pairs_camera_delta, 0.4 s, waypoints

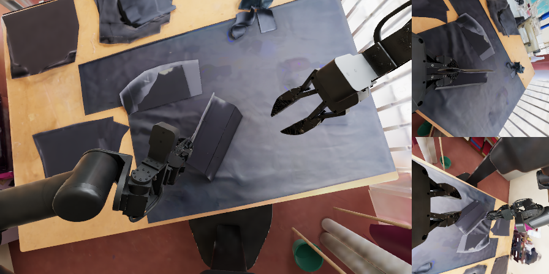R 171 -37 462, -44 38 81, -47 -87 15, 36. L -61 22 616, 30 -36 89, 91 40 -14, 9. Camera 815, -11 -11 -99

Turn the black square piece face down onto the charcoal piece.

R: grip=+1 | L: position x=-136 y=+39 z=+67 rotation rx=-2.8 ry=-2.2 rz=-19.7 grip=-9
